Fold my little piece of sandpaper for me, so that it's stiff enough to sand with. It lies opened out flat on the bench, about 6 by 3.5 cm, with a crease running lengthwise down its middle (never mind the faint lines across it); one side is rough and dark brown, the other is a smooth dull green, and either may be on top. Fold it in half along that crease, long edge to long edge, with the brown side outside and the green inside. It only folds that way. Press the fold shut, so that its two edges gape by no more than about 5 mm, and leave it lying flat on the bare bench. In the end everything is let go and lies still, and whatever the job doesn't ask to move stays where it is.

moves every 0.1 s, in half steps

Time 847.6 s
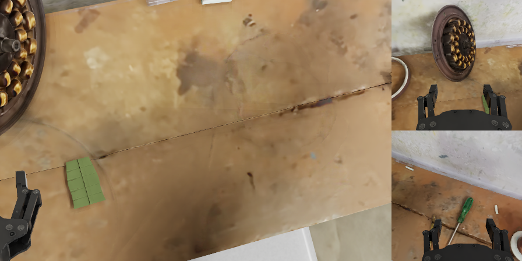C576 R636667308450558564578497563073e626621200 L479668266491557582599498512072e494597139

R492500498498498498460 L504504501495516503500
R486502497495494497460 L508506500492532509500
R477502495493492496461e534478483 L506506501492536511500
R471502494495492495480e542472476 L510510502492534511500
R475506491495494497492 L506510501494524507500
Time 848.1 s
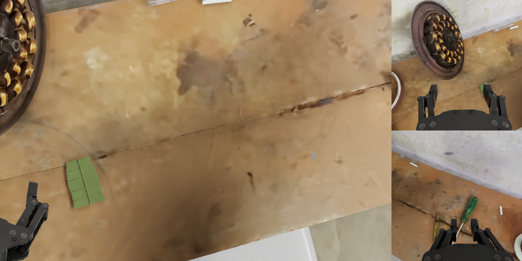C576 R632667307449562560575498566023e631618197 L482670266508562578599504487072e481597140

R475504493495494497500 L508510502494522507500
R473502494495494497500e529478488 L510512500492528509500
R475500495496496497500e534474485 L508508502494524507500
R476506489495494497500 L508510502494524507500
R471504492495494497500 L512514501492530507500
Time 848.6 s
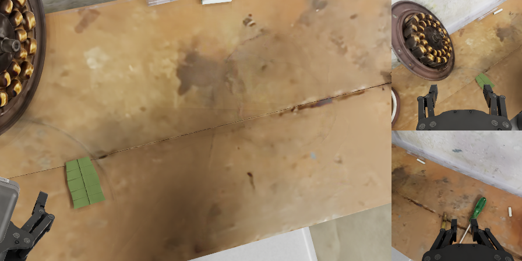C576 R626668306449566555572499569022e636614195 L485673266521567571593508465072e470597144

R477502495496494497500 L508510502494524507500
R477500495496494497500e523484497 L508510502494524507495
R473502494495494497500e529480496 L515512499492530507495
R475504493495494497500 L508510502494524507500
R475504493495494497500 L508510502494524507500
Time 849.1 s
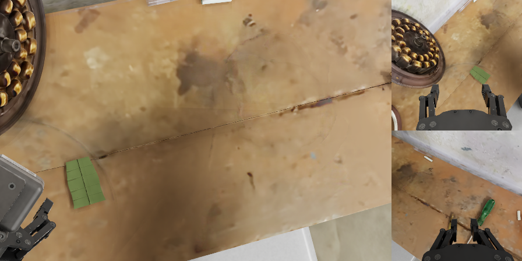C576 R620669305448569550569500572022e640612195 L487675266532573561582510444068e459598151

R473502494495494495500 L513514499492530507500
R477500495496496497500 L508510502494524507500
R477500495496496497500 L507510504494524507500
R473504494495494497500e518490504 L512514501494528507500
R475502495496494497500e520490504 L507510504496522507500
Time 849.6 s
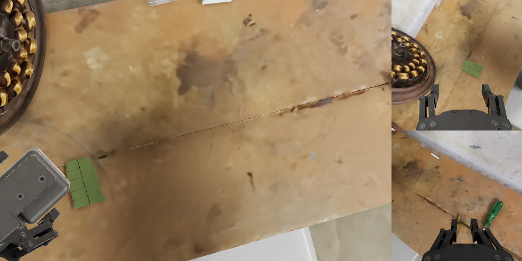C576 R614669304448573545566500575022e642611195 L490678266540578548566511426068e449598160

R477502493496494497500 L510510502494524507500
R473502492495494497500 L512514501492530507500
R477500495496494497500 L505510503494524507500
R474500497496494497500 L505510503494524507495
R472502496495494497500 L510512500492530507495
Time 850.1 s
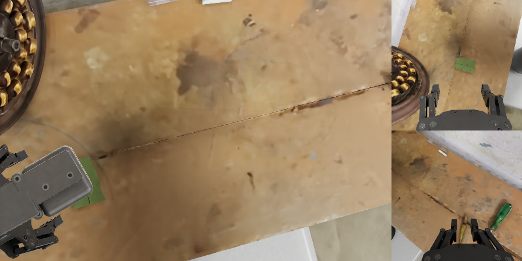C576 R609670302448576540563502578022e644610197 L493681265546583533547509412065e443600170

R474500497496496497500 L507510506494524507500
R476500497496496497500 L507510506496524507500
R472502496496494497500 L510512502494528507500
R476500497496494497500 L507510504495522505500
R475500495496494497500 L509510506495524505500
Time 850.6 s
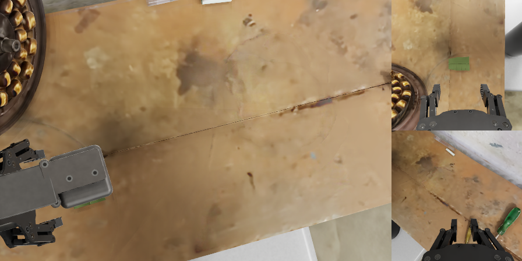C576 R604671301449578535560503580022e645611199 L495684265546586520528507404064e441602179

R470500496496494497500 L512514501492530507500
R474500497496494497500 L509510506495524505500
R476500497496494497500 L509508506497522505500
R473500494495494497500 L510512502494528507500
R475500495496496497500 L512510502495524505500e489500553
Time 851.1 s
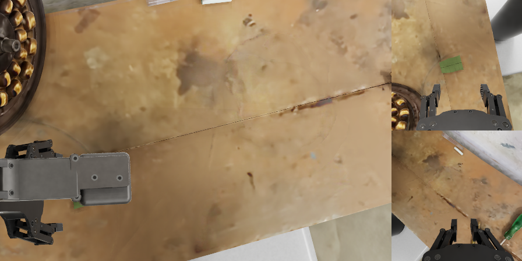C576 R597671300450581529556505583022e646611203 L497687265544590502502501400064e441607191

R474500497496494497500 L509510506501524506500e485492550
R472502496496494497500 L505514503502530511500
R476498497496494497500 L506512501502524509500
R475500495496494497500 L511510504505522507495
R472500496496494497500 L508516500506528509495e492492537
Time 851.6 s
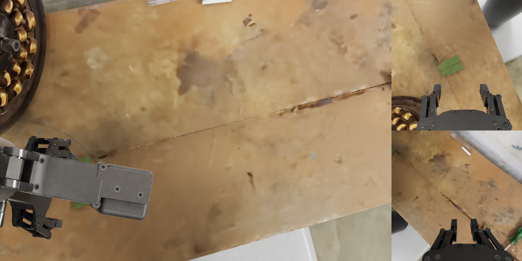C576 R592672299451584524553506585022e648612207 L499691265537593495479503402061e440607199

R475500495496496497500 L510512500505524505500e488486536
R477500495496496497500 L504512501505524507500
R473500494495494497500e511500527 L506514501506528509500
R476500497496494497500e511500525 L510512500507524508500
R474500497496494497500 L510512500505524507500e495492532
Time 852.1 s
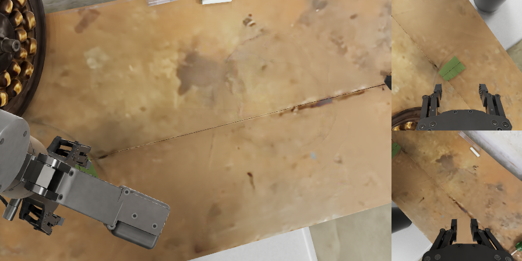C576 R586672297453586519550508586022e649613212 L501694265529595493458506410059e440606206

R471502494496494497500 L508516500507530508500e496490538
R476500497496494497500 L505512503507524508500
R477500495496494497500 L506512501505524507500
R475500495496494497500 L506514501507530508500
R477502495496496499500 L506512501505524507500e500492529
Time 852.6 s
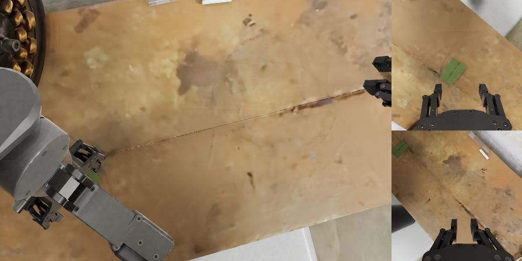C576 R580673296454588514546510588022e649614218 L502697265520598492437507423059e440606213

R478502497496496497500 L506512499505520507495e498490530
R478504495495496497500 L504512503507522508495
R477502495495494497500 L504514501505524507500
R486502497 L504510501503516505500
R488500498 L504508501504514503500
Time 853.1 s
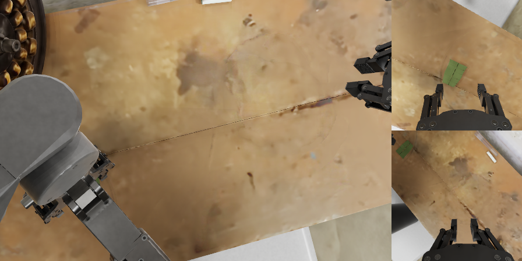C576 R575673295455589510543512590022e648616224 L503700266514599493424506435055e441605218

R489502496498498498500 L502508498503516505500e499488524
R484502497496496497500e503500523 L504510499503516505500e498486528
R484500497 L502508502505516505500
R488502499498496498500 L502508502503514505500
R490502498 L504506501502512502500
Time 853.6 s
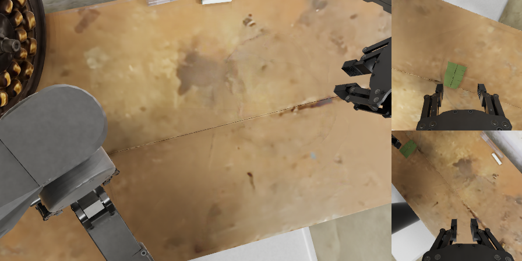C576 R572673294456590507541513590022e648616227 L503702266509599494416504446055e441603222

R492502498498498500500 L502506500504510503500
R491502496 L500506500504510503500e500490518
R490502498496498497500 L504506499502510502500e499488522
R490502498e500500518 L502504502501512504500
R490502500 L502506502504512503500
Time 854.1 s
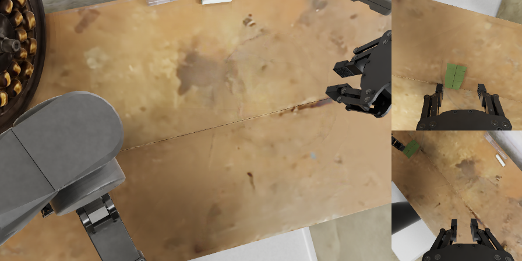C576 R570673294457590505540514591022e648616230 L503704266506600496412503453055e442602225

R490502498498498500500 L500506500504510503500
R492502498 L500506498502506502500
R494502499496498497500 L502504500503512505500e502492519
R493502496496496497500 L502506500505518505500e503490523
R492500498496496497500 L502506502505522505500
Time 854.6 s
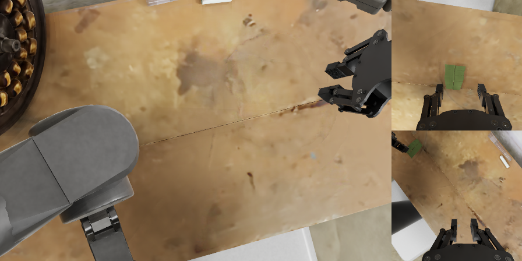C576 R567674293458591502538516591022e647617234 L503705266502600499407501464055e442601228

R494502499 L502504500503520505500
L502502500502510502500
Re504496509
Re504496509
hold
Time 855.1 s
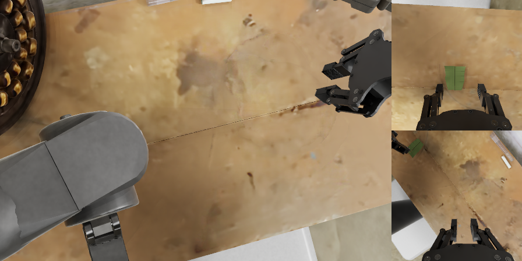C576 R567674293459591501537516591022e648616236 L503706266500600500405500470055e443601230

hold
hold
hold
hold
hold
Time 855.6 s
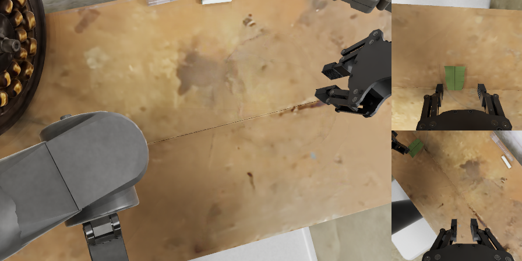C576 R567674293459591501537516591022e648616236 L503706266500600500405500470055e443601230

hold
L502504500
L504510499
L505512497
L505514495
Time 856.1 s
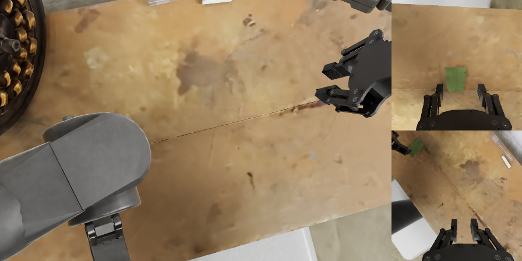C576 R567674293459591501537516591022e648616236 L504707266500600500404500471055e444602230

L505512497
L507512497e506498511
L507514497500500500495e507498514
L504512499500500500495
L504512499
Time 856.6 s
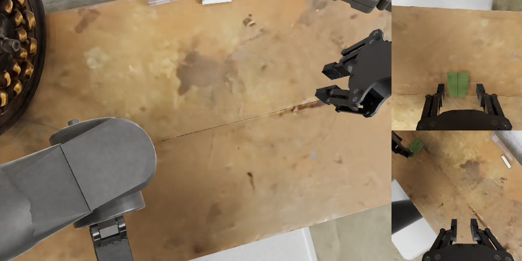C576 R567674293459591501537516591022e648616236 L505710266500600500404500471051e445602232

L504512499
L505514497
L505514497
L503514496
L503512496
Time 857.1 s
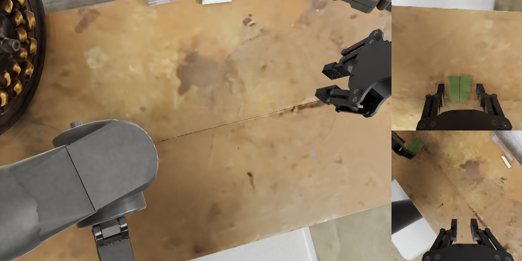C576 R567674293459591501537516591022e648616236 L506713266500600500404500471050e447604232

L503508496
L502506498
L502508498
L500508498
L501506496e502496509
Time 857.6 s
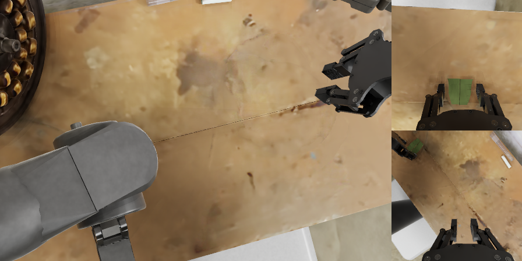C576 R567674293459591501537516591022e648616236 L506715265500600500404500470050e448604233

L501506496e502496509
L502504500
L502504500
L502504500
L500504498
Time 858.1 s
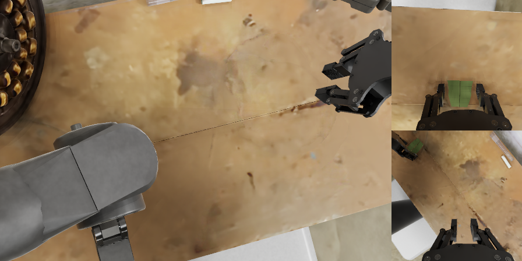C576 R567674293459591501537516591022e648616236 L506716266500600500404500471050e448604234

L502506498
L502506498
L503506496
L500500500
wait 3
L500502500500500500493
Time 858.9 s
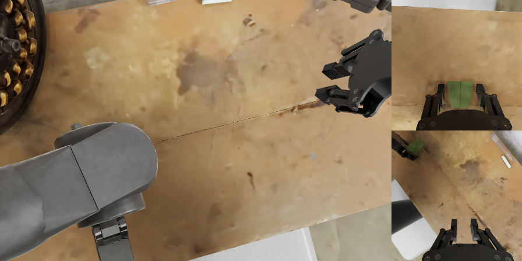C576 R567674293459591501537516591022e648616236 L506717266500600500404500471050e448604234

L500502500500500500493
L500502500500500500480
L500500498500500500484
L500498498500500500490
L502498498500500500494
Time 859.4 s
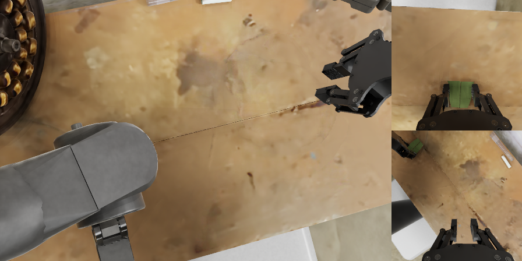C576 R567674293459591501537516591022e648616236 L506716266500600500404500471035e448604233

L500500498500500500494
L500500498500500500494
L500500500500500500504
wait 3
R496498499 L502488500507496495500
R494498501 L505476503514494491500
R491496502 L506472501517494487500
R491496502 L505478503513496488500
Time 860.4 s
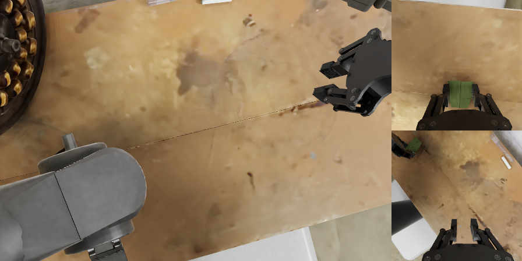C576 R566673294459591501537516591022e647616237 L506712266506599509406509468035e444602229

R489496502 L507480504510496490500
R485496501 L514476511515494489500
R483494503 L516474510517492487500
R485496501 L513480507512494490500
R485496503 L515484507512496490500
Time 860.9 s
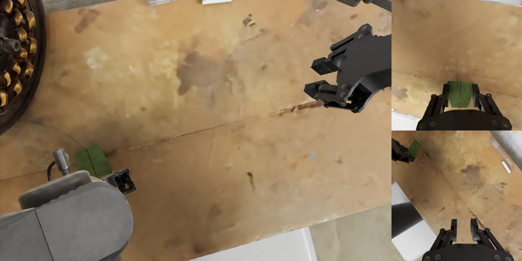C576 R563672294459591501537516591022e645617238 L510707269514597522409521465035e439600224

R485496503 L518482514515496489500
R483496503 L520482512515494487500
R485496501 L516486512512494490500
R485496501 L516488510512494490500
R485498503 L519486514515494489500
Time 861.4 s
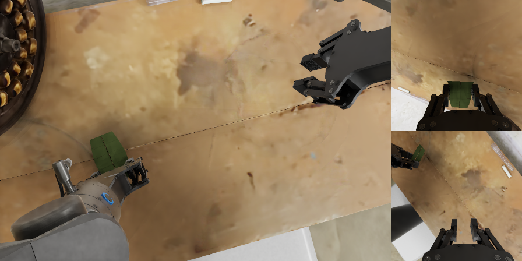C576 R560672295459591501537516592022e640621238 L514703272522591535413535465035e438600220

R481498502 L521486515517494487500
R485498503 L518490512512496490500
R485498503 L516492510512496490500
R485498503 L521490517517494489500
R483498503 L522492513515494489500
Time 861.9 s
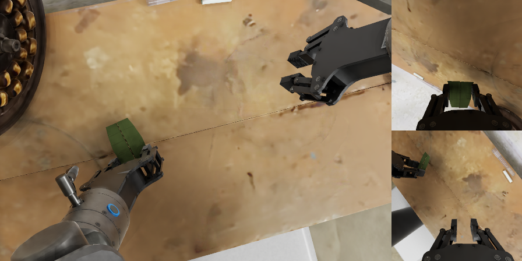C576 R556672296459591501537516591022e635624238 L519700276529583548419548467035e438601217

R485500501 L518494510510496490500
R485502501 L518494514512494490500
R484502501 L521492519517494489500
R483502503 L525494516517494487500
R485502501 L518496512512494490500
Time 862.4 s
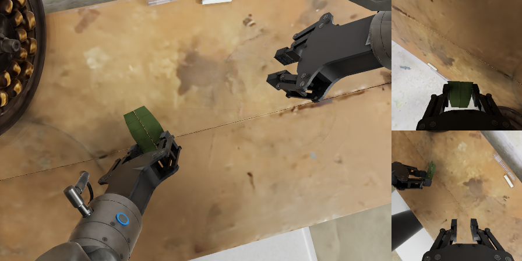C576 R553672296459591501537516591022e631625238 L524698280534573560425559470035e440605215

R485504501 L518496512510494492500
R484504501 L521494517515494489500
R484506501 L525494517517494487500e520526482
R488504499 L518498512512496492500
R487506501 L518498512512494490500
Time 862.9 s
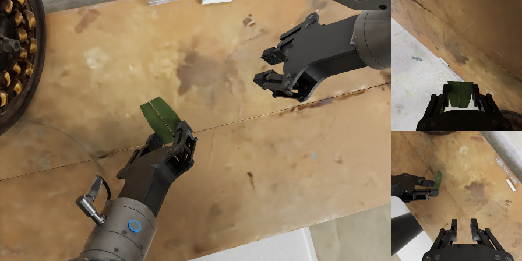C576 R549673297459591501537516591022e628627238 L529696284537561570432569475035e444610212

R487508503 L521496517515494489500
R485508501 L523498515515494489500
R490506500 L519498514512496490500
R490508500 L519498514512496490500
R487510501e499498512 L519498516515494489500
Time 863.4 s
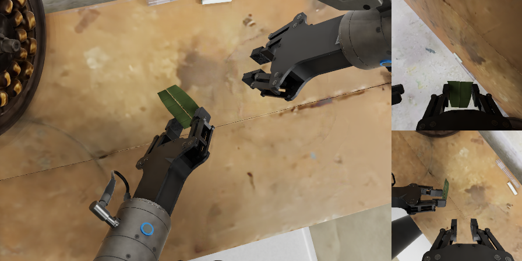C576 R547675297459591501538516591022e625627238 L534695288539549578440577481035e449614211

R485512501e501498515 L523498517515492489500
R492510500 L516502512512494492500
R494510499 L518500514512494490500
R492512500 L519500516515492489500
R490514500e500498510 L523498517515494489500
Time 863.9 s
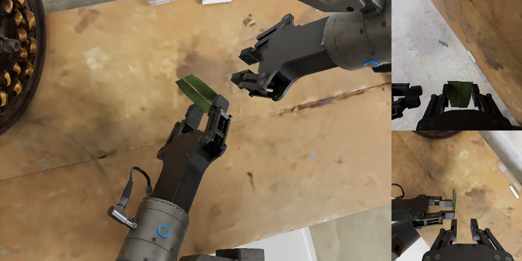C576 R544678297459591501537516591022e624627240 L540694292539533586449586490035e458621209

R490512498e505496513 L518502514510494490500
R494512499 L511502515515492487500
R492514498 L514500513522492484500
R492512498 L509504508517492489500
R492514498 L502508502505494497500
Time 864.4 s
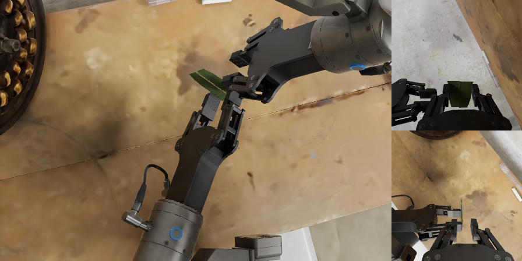C576 R543681297459591501538516591022e624627240 L544693295537516592459591501035e469627206

R492514498 L498504502
R492514498
R494514499
R494512499
R494512499
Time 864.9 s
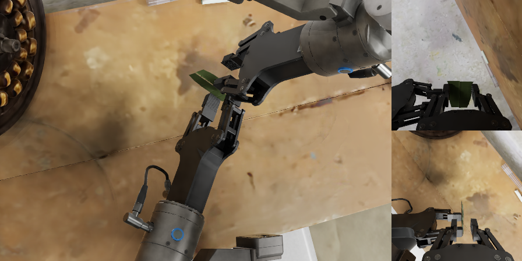C576 R541684297459591501537516591022e622628240 L544693295536516592459591500035e469627206

R496510499
R496510499e499500504
R496508499e499500504
R496508499
R496508499
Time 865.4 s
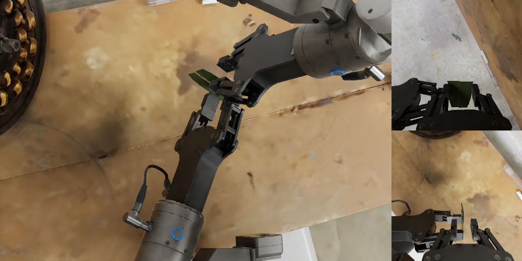C576 R541687297459591501538516591022e621628240 L544693295536516592459591500035e469627206

R494508499
R494510499
R494510499
R494510499
R496508499
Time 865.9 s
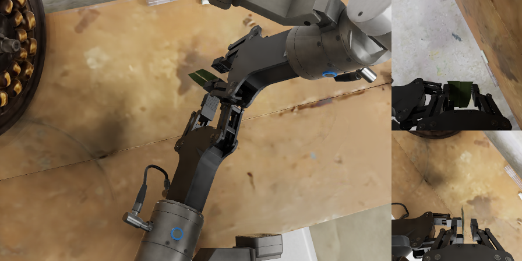C576 R539689297459591501537516591022e620629239 L544693295536516592459591500035e469627206

R496504499
R498502498
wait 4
R498502500500498500491
R500504500500498500491
R500502500500500500481
